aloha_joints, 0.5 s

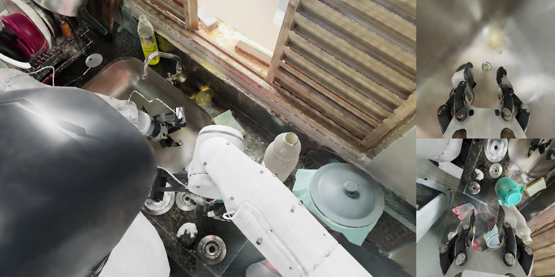R joints 50 -57 -16 -121 27 -41 73, 248 -60 459, -7 12 -99, 85 53 1, 48. L joints 36 -37 2 -86 26 2 -16, 422 221 63, 44 -37 -82, -65 -76 0, 49. Camera 125 -183 1179, 31 26 -92, 64 -77 0
[0.623, -0.652, 0.043, -1.510, 0.459, 0.039, -0.279, 0.40, 0.869, -0.991, -0.279, -2.106, 0.463, -0.707, 1.281, 0.40]

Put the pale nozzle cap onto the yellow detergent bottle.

[0.631, -0.673, 0.045, -1.478, 0.462, 0.033, -0.269, 0.39, 0.869, -0.993, -0.281, -2.104, 0.465, -0.709, 1.281, 0.40]
